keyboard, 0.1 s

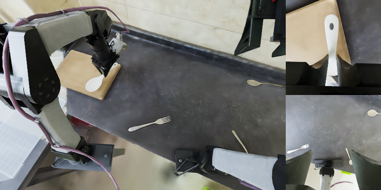R 268 249 220, 3 89 45, 100 1 -8, 87. L -196 498 326, 1 100 1, 78 0 -63, 18. Camera 548, -3 92 39, 100 4 0

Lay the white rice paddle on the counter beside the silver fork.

L> d10 r2 s11 e2 x18
